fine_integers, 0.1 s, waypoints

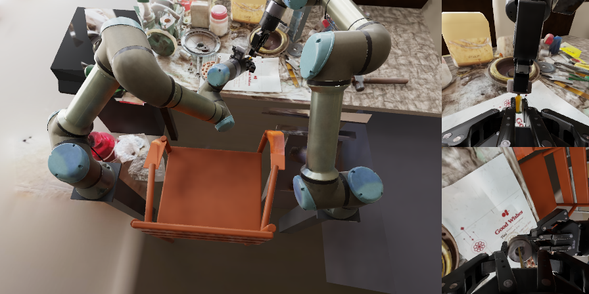R 622 -122 110, -43 36 -83, -72 42 55, 42. L 597 -106 83, 75 -43 -50, -50 -87 0, 12. Camera -258 -27 984, 41 2 -91, 7 -100 1
62208,-12229,10952,13660,-24669,-8088,4234,59660,-10596,8285,24340,-6466,14074,1231

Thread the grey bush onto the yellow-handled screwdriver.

62186,-12232,11047,13658,-24689,-8111,6006,59660,-10610,8299,24311,-6485,14045,43
